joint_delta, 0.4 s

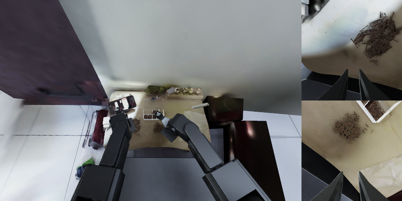R joints -2 4 25 -80 3 22 74, 410 -76 82, 9 2 -100, 73 -68 5, 26. L joints 0 5 -7 76 3 30 -74, 413 148 64, 1 0 -100, 39 -92 1, 18. Torso joints 220. Base. Camera 220 23 744, 49 0 -87, 1 -100 0

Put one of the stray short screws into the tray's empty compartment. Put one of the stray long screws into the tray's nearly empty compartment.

R485485521549497521516496 L503496490456541516541501 B500500500
